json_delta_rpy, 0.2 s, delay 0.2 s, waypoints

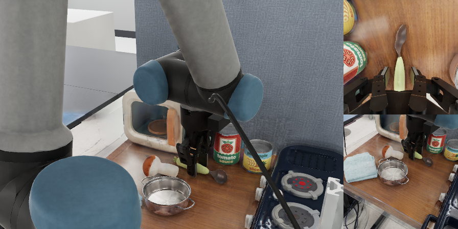R 426 19 23, 5 -2 -100, -98 21 -6, 39. Camera -267 -222 479, 83 37 -41, 41 -91 0

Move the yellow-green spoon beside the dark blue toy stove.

{"arm": {"position": {"x": -2.0, "y": -0.9, "z": -2.2}, "rotation": {"roll": 0.0, "pitch": 0.2, "yaw": -0.1}, "grip": 0.25}}
